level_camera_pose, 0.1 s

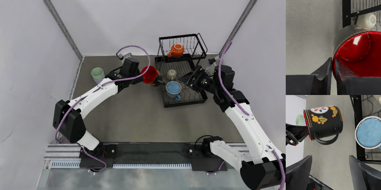R 189 590 410, -51 41 75, 67 74 5, 60. L -33 658 492, 25 62 74, 88 -46 8, 5. Camera 859, -3 87 49, 100 3 0
R547647352449541575567574505060 L492664373525562574588454508005

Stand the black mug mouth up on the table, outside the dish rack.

R553658357437539567572562532071 L487663375521572567596472500000
